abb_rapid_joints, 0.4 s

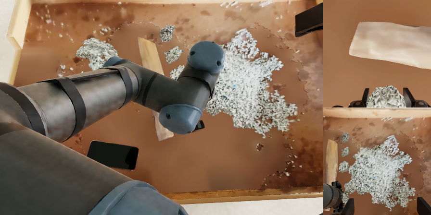R joints -71 -54 -112 -77 81 15, 380 -307 433, 49 0 -87, 1 -100 1, 88. L joints -119 -110 -114 -46 90 -132, 398 -122 36, 0 1 -100, 98 22 0, 51. Camera 67 6 767, 46 -6 -89, -7 -100 3
T_ROB_R: MoveAbsJ [-71.2,-53.8,-111.8,-76.6,81.0,15.1], vmax, fine, tool0;
T_ROB_R: g_MoveTo 87.6;
T_ROB_L: MoveAbsJ [-118.8,-110.4,-113.8,-45.9,90.0,-131.8], vmax, fine, tool0;
T_ROB_L: g_MoveTo 50.7;

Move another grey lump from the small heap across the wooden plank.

T_ROB_L: MoveAbsJ [-119.1,-112.4,-114.8,-42.7,90.1,-132.5], vmax, fine, tool0;
T_ROB_L: g_MoveTo 10.9;
